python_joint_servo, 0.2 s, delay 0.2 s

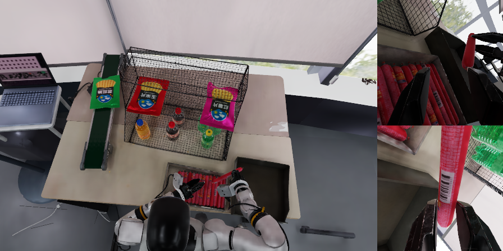R joints -42 -124 68 -47 -5 16 8, 255 -243 122, 73 2 -68, 61 43 67, 16. L joints -10 23 -49 -30 -69 10 18, 215 -93 98, 57 -81 -11, -47 -44 77, 37. Camera -10 -43 1113, 44 1 -90, 5 -100 1
right.servo_j([-0.735, -2.163, 1.180, -0.815, -0.093, 0.284, 0.136])
right.gripper.move(0.016)
left.servo_j([-0.180, 0.406, -0.856, -0.519, -1.204, 0.177, 0.308])
left.gripper.move(0.037)

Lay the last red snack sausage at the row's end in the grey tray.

right.servo_j([-0.694, -2.069, 1.133, -0.851, -0.414, 0.243, 0.129])
right.gripper.move(0.000)
left.servo_j([-0.178, 0.401, -0.870, -0.518, -1.199, 0.175, 0.305])
left.gripper.move(0.038)
